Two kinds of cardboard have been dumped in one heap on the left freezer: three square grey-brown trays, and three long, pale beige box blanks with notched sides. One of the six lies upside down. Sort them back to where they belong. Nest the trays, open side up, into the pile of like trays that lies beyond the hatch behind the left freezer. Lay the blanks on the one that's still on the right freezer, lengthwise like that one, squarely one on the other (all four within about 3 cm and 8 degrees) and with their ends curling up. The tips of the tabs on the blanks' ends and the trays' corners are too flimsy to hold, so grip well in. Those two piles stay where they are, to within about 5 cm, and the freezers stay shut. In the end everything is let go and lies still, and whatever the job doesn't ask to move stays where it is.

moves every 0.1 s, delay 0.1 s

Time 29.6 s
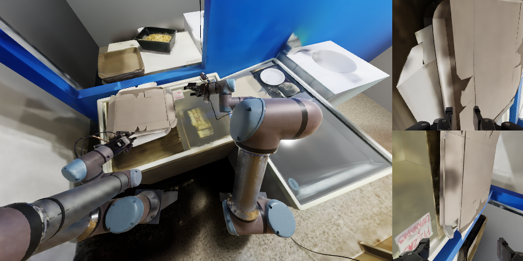C563 R477646396409535523460412475087 L401658319521561576497422563030

R434551460491489509500
R448541466493491507500
R465528476495493505500
R480517485497496503500
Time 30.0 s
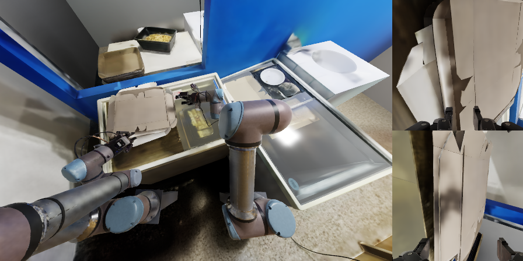C563 R461658387405529513469407479087 L401658319521561576497422563030

R489509492498498502500
R495504496
R497502498
R498501499
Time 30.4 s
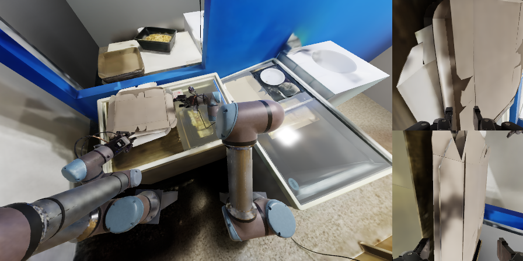C563 R458661384404527510471406480087 L401658319521561576497422563030

hold
hold
hold
hold
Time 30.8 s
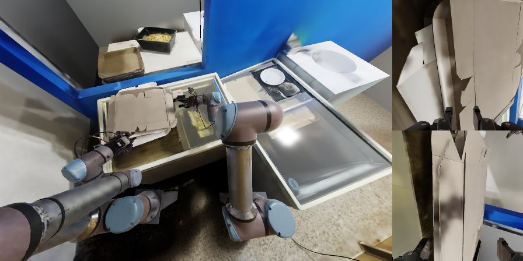C563 R457661384404527510472406480087 L401658319521561576497422563030

hold
L500505503
L500510505501499499500
L501514507
L501516508502498498500
L501517508502498498500
L501516508502498498500
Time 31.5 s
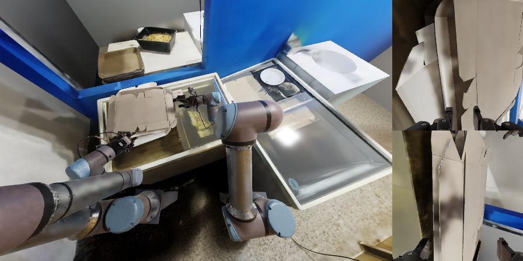C563 R457661384404527509472406480087 L401661320521560577496422562030

L501514507
L501512506
L501511505
L501510505501499499500
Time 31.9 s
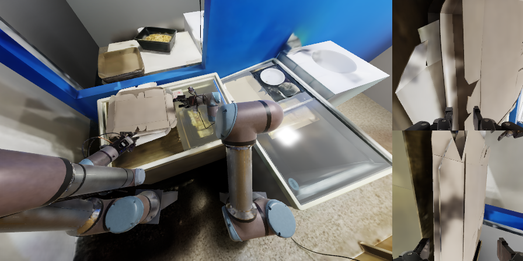C563 R457661384404527510472406480087 L401664322521559578494421561030

L501509505
L501509505
L501508505501499499500
L501507504
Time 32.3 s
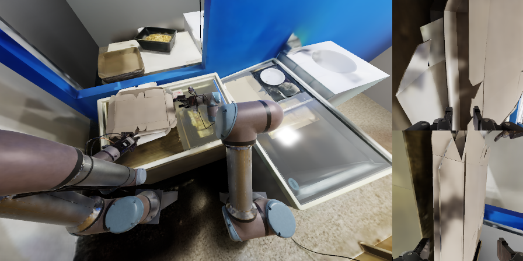C563 R457661384404527510471406480087 L402667323521558579493421561030

L501507504
L500506504501500499500
L500505503
L500505503
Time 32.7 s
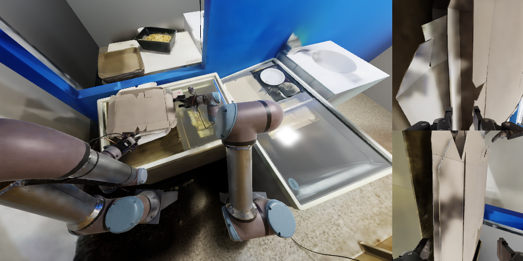C563 R457661384404527510472406480087 L402668324521558579492420560030

L500504502
L500504502501499499500
L500504502
L500504502
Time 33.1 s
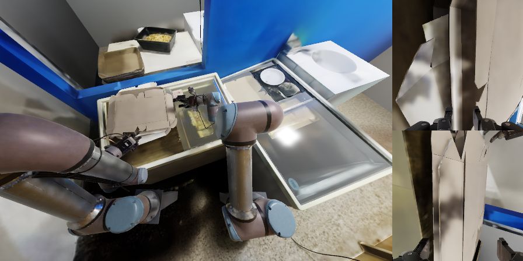C563 R457661384404527510472406480087 L402670324521557579492420560030

L501504503
L501504503
L501503503
L500503503
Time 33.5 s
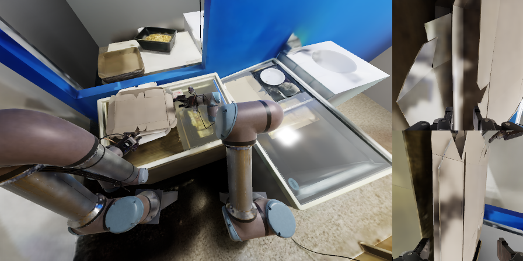C563 R457661384404527510472406480087 L402671324521557580491420559030

L500503502
L500503502
L500503502
L500502501
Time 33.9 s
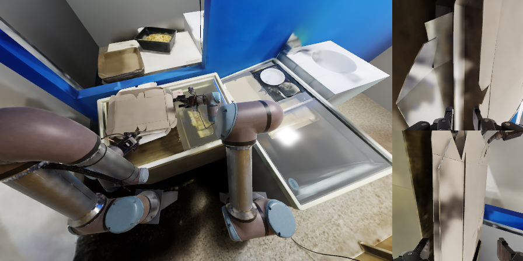C563 R457661384404527510472406480087 L402671325521557580491420559030

hold
hold
hold
hold
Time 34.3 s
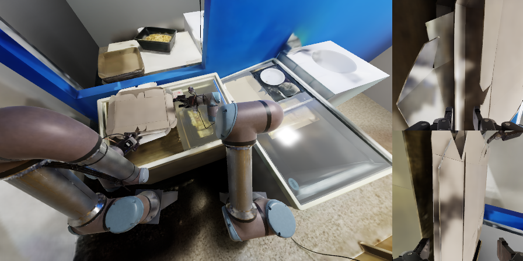C563 R457661384404527510472406480087 L402672325521557580491420559030

L501504503500500499490
L501507506499499498490
L501510507498499498490
L502511507
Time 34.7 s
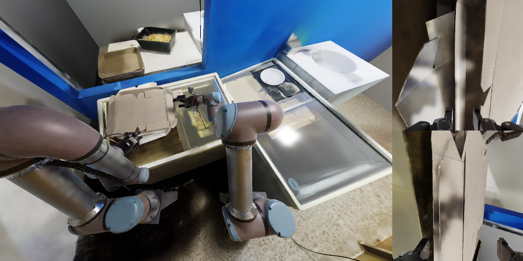C563 R457661384404527510472406480087 L402673326521557580490420559020

L501510508
L501509509
L501507509498500499500
L501506509
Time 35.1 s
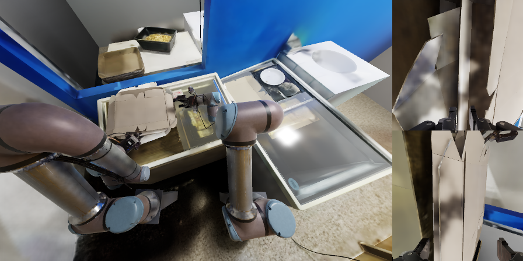C563 R457661384404527510472406480087 L403675328521557579489421560020

L500506509
L500505508
L501504508
L501503507499500500494
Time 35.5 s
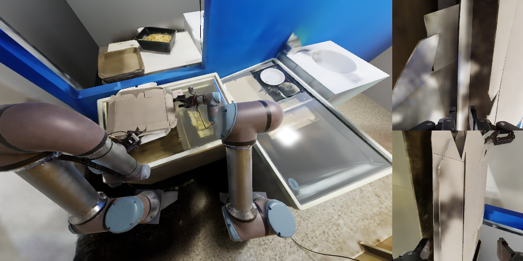C563 R457661384404527510472406480087 L403676330522558578489422561020

L501502506499500500494
L500501506499500500494
L500499505
L500499505
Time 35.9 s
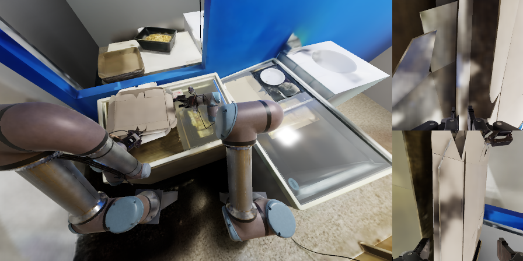C563 R457661384404527510472406480087 L403677331522559578489422562014

L500498505
L500499504
L500496503503500501500
L500493501506500501500
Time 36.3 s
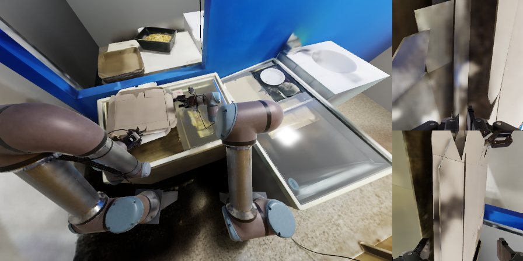C563 R457661384404527510472406480087 L403677333522559578489422562014

L501492501506500501486
L501493499505500501486
L501495499503500501486
L500497499
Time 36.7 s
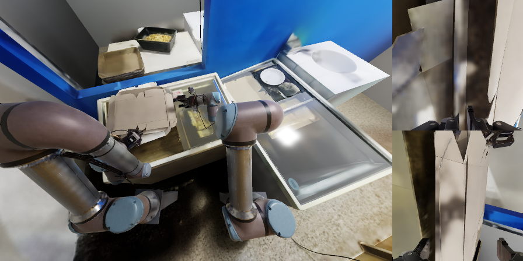C563 R457661384404527510472406480087 L403675333521555580489419558008

hold
hold
hold
hold
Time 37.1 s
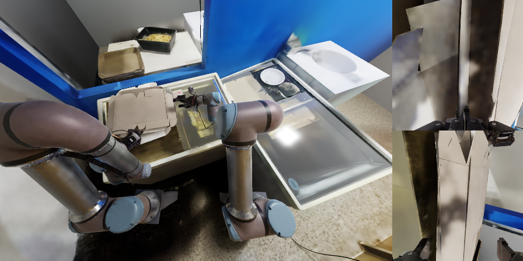C563 R457661384404527510472406480087 L403674333521555581490419558003

R501496501 L500496499
R502492502500502502500 L500491500
R503484505499505505493 L500481500500500499497
R505476507498507508493 L500473501500500498497
R506469509496508513484 L500462502501500497497
R506464511495509517484 L499455503501500496497
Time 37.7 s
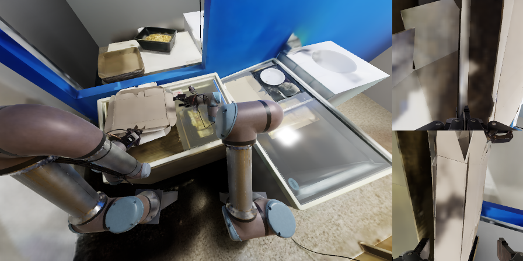C563 R458657385404523513475405482084 L403670333521555581489419558003

R505460511494507520479 L499449505501500496497
R504457510493506522482 L498446506501500496497
R503458508493502524477 L498446507501500495497
R501459506492500525481 L498446508501500495497
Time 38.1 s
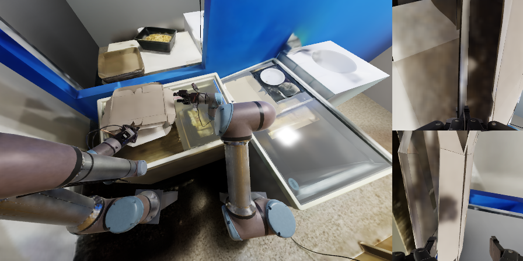C563 R459648388402509519488402487069 L403660334523554581487419557003

R500462505492497526476 L498450508501500495497
R499465504491496527479 L498453509502500495497
R499472503492495525479 L498461508502500495497
R499477502492496523483 L498468507502500496497
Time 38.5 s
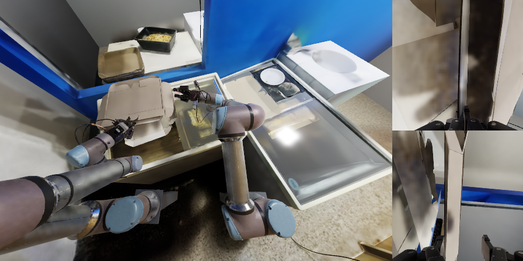C563 R459638390402491519508401493050 L402648336525553581484419557003

R498484500494496517489 L499478505501501497497
R499491499496497512494 L499485503
R499496499498498507500 L500491502
R499498499499499504500 L500494501
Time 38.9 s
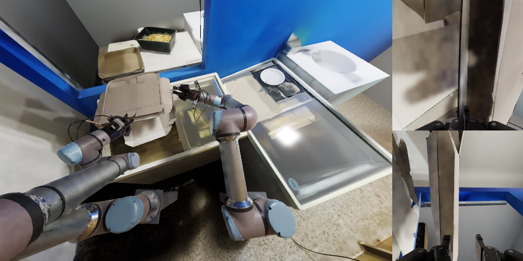C563 R459633391404476517524403499036 L402643337526551582482420556003

L500496501
L500497501
L500498501
hold
